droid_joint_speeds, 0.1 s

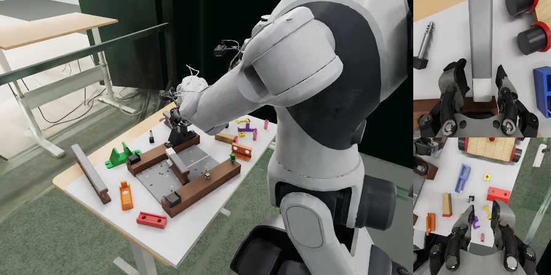R joints -75 -19 70 -127 -25 27 62, 390 -285 214, 48 13 -87, 26 -97 0, 28. L joints 35 -101 -24 -41 42 29 -43, 526 -79 46, 48 -16 -86, -32 -95 0, 46. Camera -114 660 698, 44 -67 -60, -83 -55 0

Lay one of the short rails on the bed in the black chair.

[0.00, 0.00, 0.00, 0.00, 0.00, 0.00, 0.00, 0.77, 0.03, 0.00, 0.00, 0.01, -0.01, -0.01, 0.00, 0.65]
